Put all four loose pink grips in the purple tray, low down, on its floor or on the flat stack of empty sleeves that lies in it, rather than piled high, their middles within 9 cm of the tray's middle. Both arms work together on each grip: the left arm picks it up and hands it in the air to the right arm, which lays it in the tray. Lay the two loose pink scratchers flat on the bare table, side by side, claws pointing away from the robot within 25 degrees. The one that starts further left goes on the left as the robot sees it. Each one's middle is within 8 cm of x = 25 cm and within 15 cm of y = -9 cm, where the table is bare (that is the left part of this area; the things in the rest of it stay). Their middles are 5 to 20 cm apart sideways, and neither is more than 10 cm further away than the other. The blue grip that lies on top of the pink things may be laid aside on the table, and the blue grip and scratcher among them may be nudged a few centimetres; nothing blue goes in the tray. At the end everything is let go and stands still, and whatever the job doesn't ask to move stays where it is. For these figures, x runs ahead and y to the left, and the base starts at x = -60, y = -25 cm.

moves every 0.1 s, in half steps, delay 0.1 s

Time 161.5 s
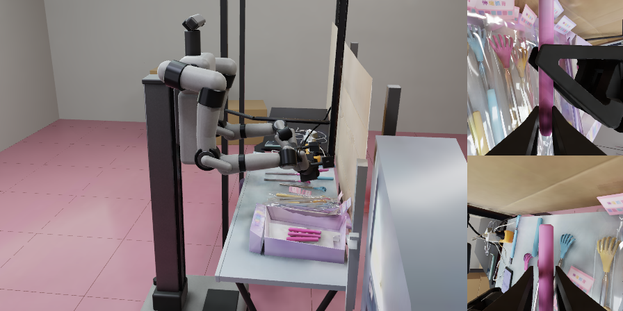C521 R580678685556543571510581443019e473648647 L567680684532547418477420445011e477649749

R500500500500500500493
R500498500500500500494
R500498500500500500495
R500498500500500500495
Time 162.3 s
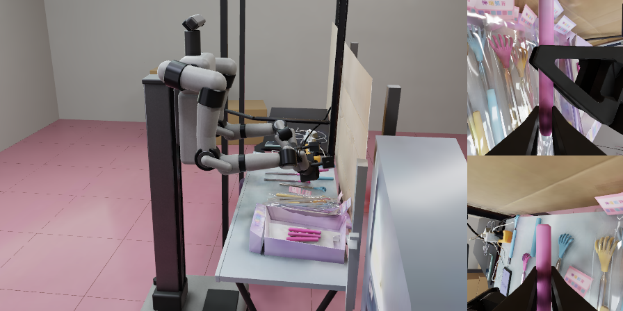C521 R580678685556544570509581442012e473648647 L567680684532547418477420445011e477649749

hold
L500500500500498500516
L500500500500498500516
L500498500500500500510
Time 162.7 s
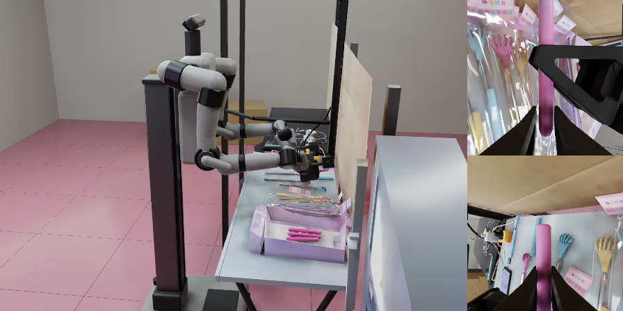C521 R580678685556544570510581442012e473648647 L567680684532547418477420445020e477649749

L502496502
L502496502
hold
R495496468492502503500 L501482526
R489496441486506504500 L500468552
R492498443488506503500 L499472544
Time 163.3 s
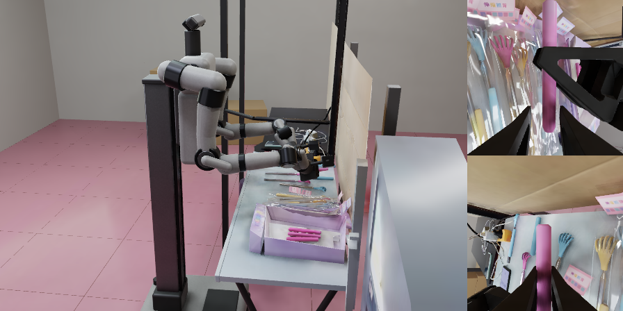C521 R580677683556546569509579440012e473648646 L568677687532546417477419446025e477650749

R485506439487506507500 L496492535506500501507
R481504434483506508500 L496500535510500501507
R485498417481508506500 L499498544512498499500
R486500447489504505500 L497500527508498501500
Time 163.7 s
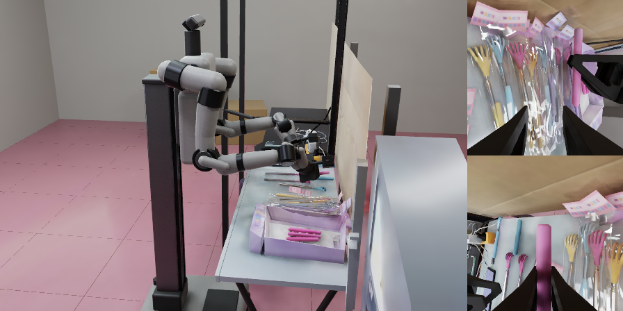C521 R578676670558555561504572431012e472648644 L569675695534550420477422442031e477649752

R486500449489506505500 L496504523512498501511
R485498435485506506500e498500498 L497508527518498500511
R485498417481508506500 L500508534522496498506
R488502445487506506500 L499508524516496500500
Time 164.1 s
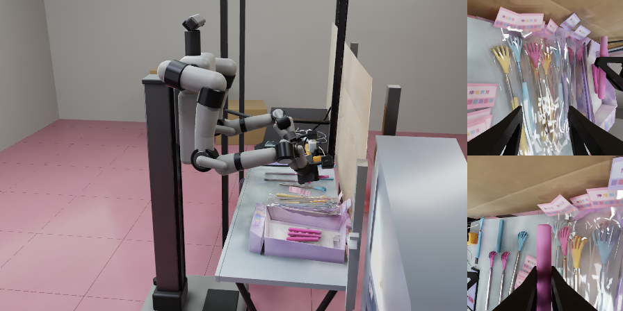C521 R575676658558562553499565424012e471648642 L569675701536557426477428434041e476649753

R489500451487506506500 L499512528516496500511
R486500431483508506500 L500514536520496500511
R485498415479508506500 L501512544522496500506
R488500443485504506500 L500510532516496500500
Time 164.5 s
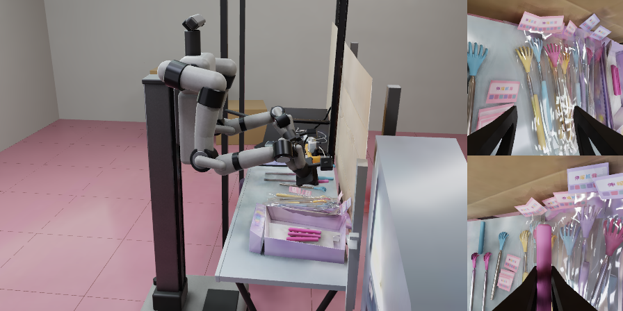C521 R573676648557569544494558419012e471648641 L570676707539565435479437425051e476649753

R490500443483506506500 L500510532518496498511
R484504429477508509500e501496494 L500512538522496500511
R482504413473510509500e501496492 L501516546524496499506e497502488
R484504423475508509500 L503514550526494499511e496504486
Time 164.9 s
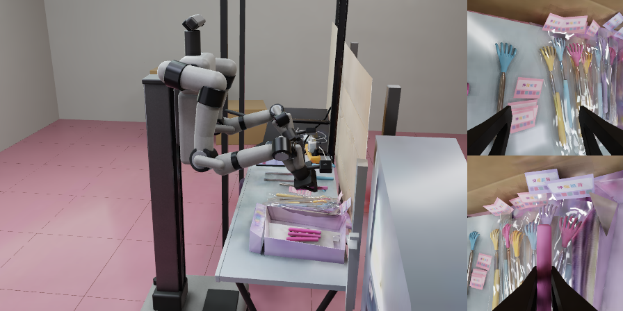C521 R570677635555577532487545412012e471647638 L570679715542573446481449416061e475649754

R482510428473506509500 L503508544522494498511
R483512434475504509500 L500508536520496498506
R481514436473506511500 L501512542524496499511e497502494
R483518441473506511500 L501514546524494499511e497502488
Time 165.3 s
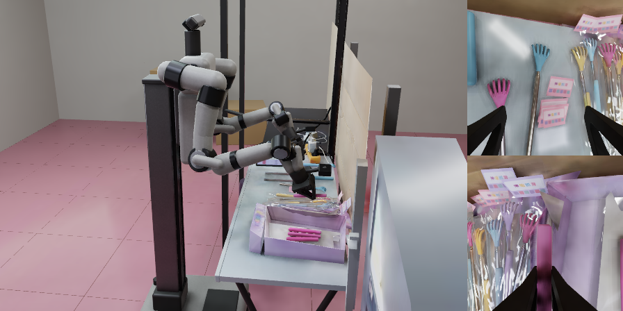C521 R567679623551584517482530406012e470646634 L571681724545580461484464408073e475649754

R485516451475504511500 L499508530516496500506
R491512471485502506500e501500506 L498504516508498501500
R493510477489502505500e503502510 L500506516510498501510
R492508483490502505500 L500506520512498499510
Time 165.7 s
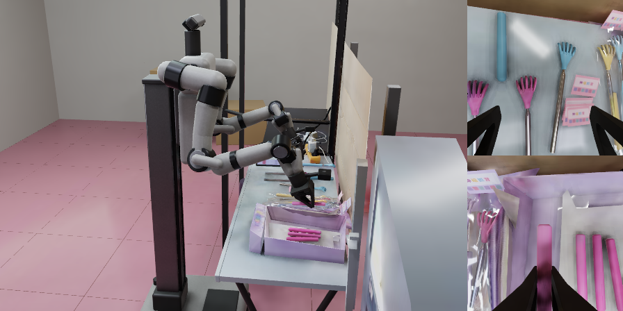C521 R564682614547588502478514403012e469645632 L572682730547584471486474404083e475649753

R489510477489502505500 L500506518510498499506e497502488
R490510481490502505500 L500504514508498499500e498504484
R492510479490504505500 L496504502504500502500
R492510481490502505500 L498504502
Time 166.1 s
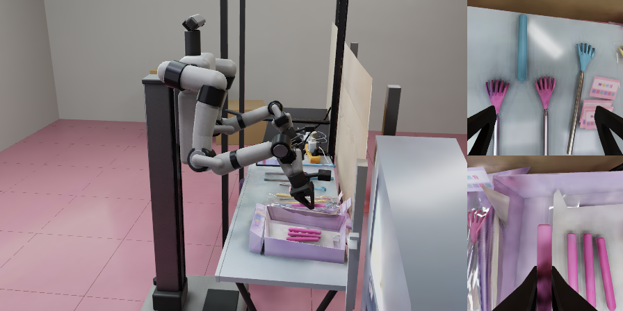C521 R563683612545589497477509403012e469645633 L572683735548585479488482402089e474650752

R492510481490502505500 L499504508506500501500
R492508481490502505500e501502508 L499504508506500501500
R494506487492502503500e501502510 L498502504
Le497502492
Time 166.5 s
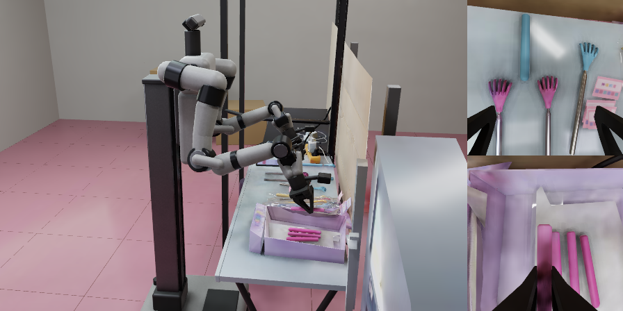C521 R562684608542590490476501403012e469645633 L573683736548585480489484402089e474650752

Le497502490
R498504502 L497500492
L497500490
L497500492
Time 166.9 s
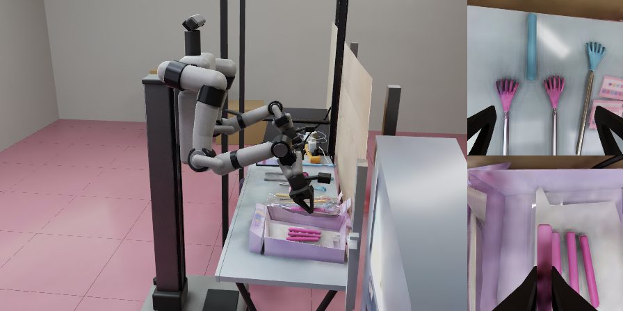C521 R562684608543590490476501403012e470646633 L573683737548586483489487402089e474650751

L497500494
L498500496
hold
hold
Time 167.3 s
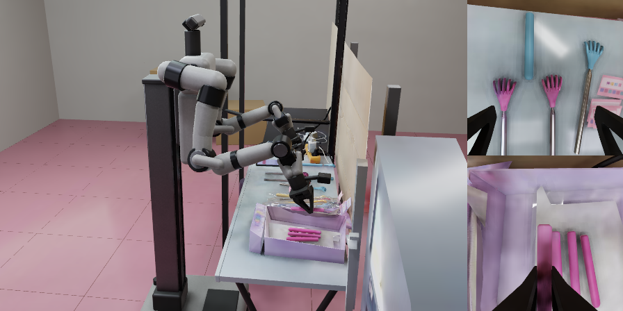C521 R562684608542590490476501403012e469646633 L572684737548586482488486402089e474650751

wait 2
R498518498502500504500
R498538498503500508500
R500542498501500506500
R504532496498500502500
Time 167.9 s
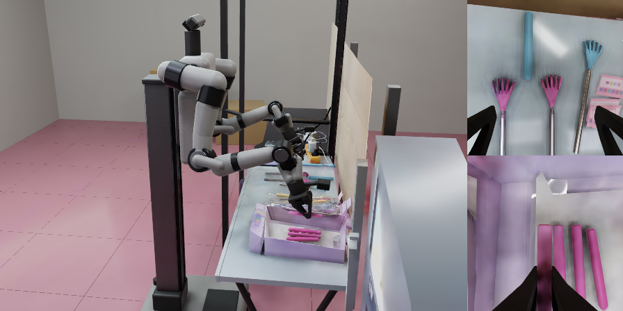C521 R561691609538592492475502403012e470646633 L572684737548586482488486402089e474650751

R505522491498500502500
R503518490
R507510491
R505506491
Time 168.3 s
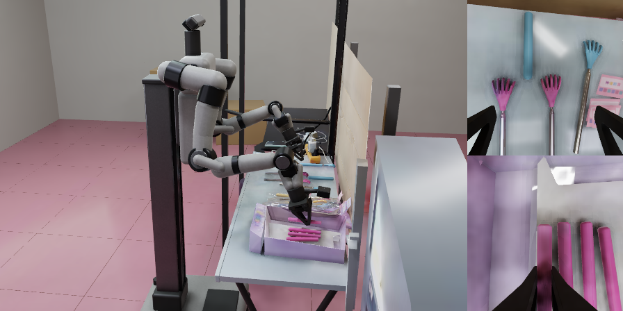C521 R561697609537593493475502403012e470645633 L572684737548586482488486402089e474650751

R503508492
R503508492
R501510492e503502508
R503510494e503502508
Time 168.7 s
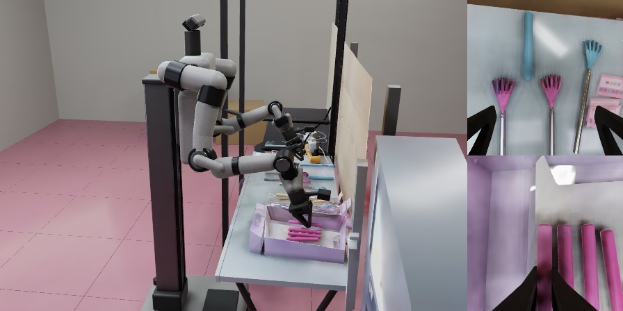C521 R561699609537593492476502403012e470645633 L572684737548586482488486402089e474650751

R504504496
R502500496
R504498496498500498514
R504498496498500498509
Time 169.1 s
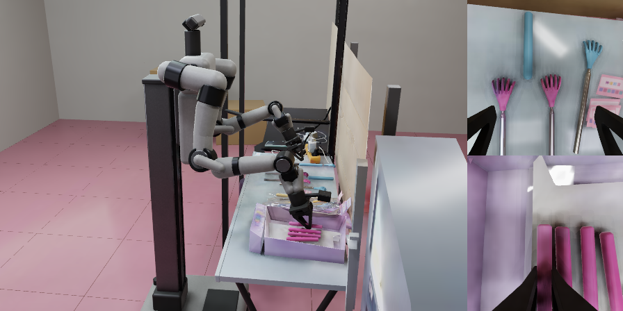C521 R562700609537592492476501403014e470646634 L572684737548586482488486402089e474650751

R502498496
R500498496
R500498496
hold
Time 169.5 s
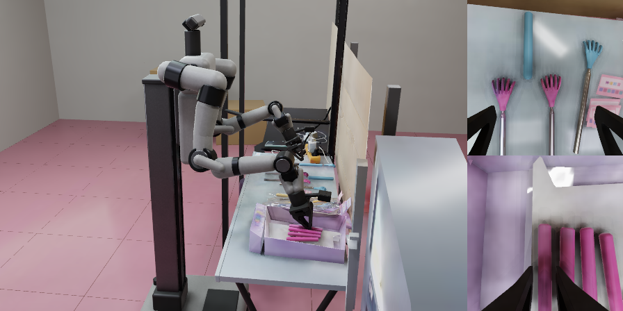C521 R562700608537592492476501403021e470646634 L572684737548586482488486402089e474650751

hold
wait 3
R500476500
R500454500
R498422500499500494518
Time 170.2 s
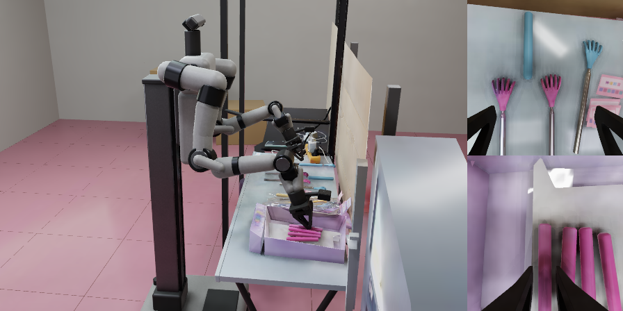C521 R562698609537592491476501403021e469646634 L572684737548586482488486402089e474650751

R494406497498502486518
R490400497495502476540
R480414502495500474532
R482458502498500486518
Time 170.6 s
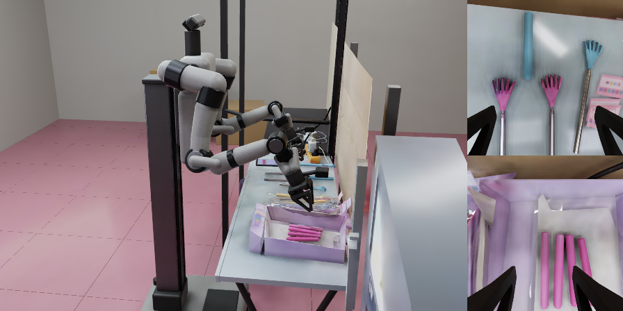C521 R562678608550586488476501403059e467647635 L572684737548586482488486402089e474650751

R490492501
R494504501
hold
hold
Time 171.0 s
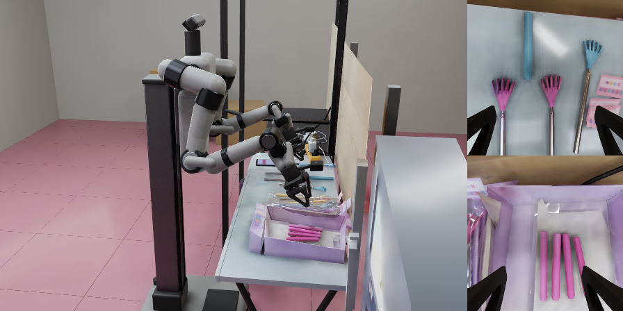C521 R560675609553584487476500403069e463648636 L572684736548586482488486402089e474650751

hold
hold
hold
hold
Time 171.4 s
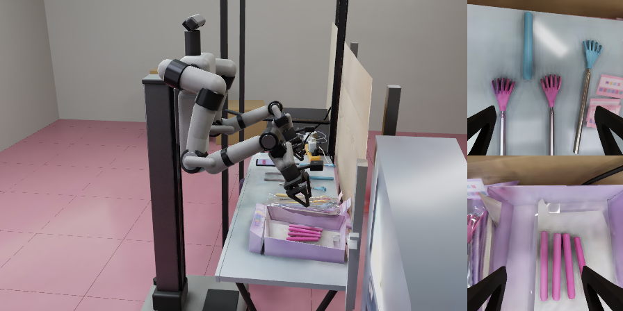C521 R560675609553584488476501403069e463648636 L572684736548586482488486402089e474650751

hold
hold
hold
hold
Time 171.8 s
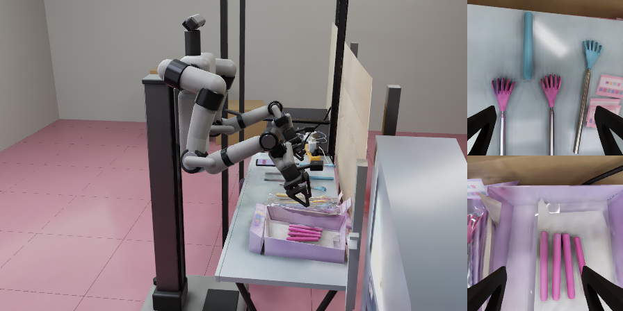C521 R560675608553584488476501403069e463648636 L572684736548586482488486402089e474650751

hold
hold
hold
hold
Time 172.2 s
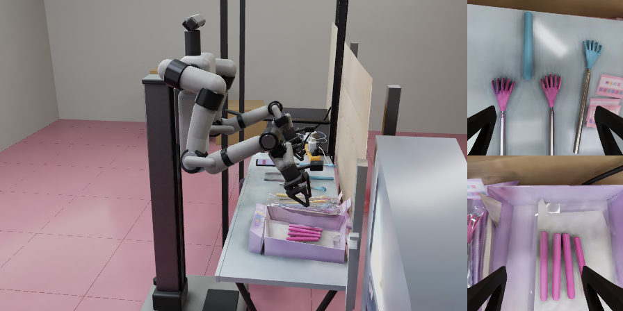C521 R560675608553584488476501403069e463648636 L572684736548586482488486402089e474650751

hold
hold
hold
hold
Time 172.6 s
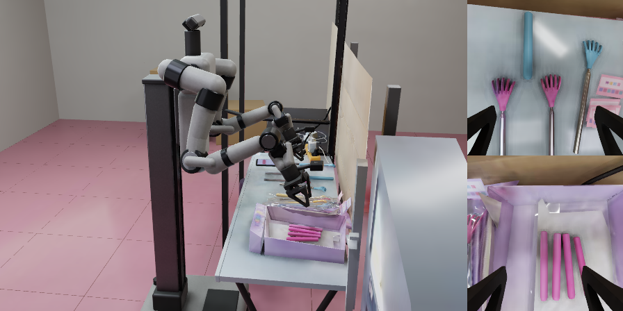C521 R560675608553584488476501403069e463648636 L572684736548586482488486402089e474650751

done
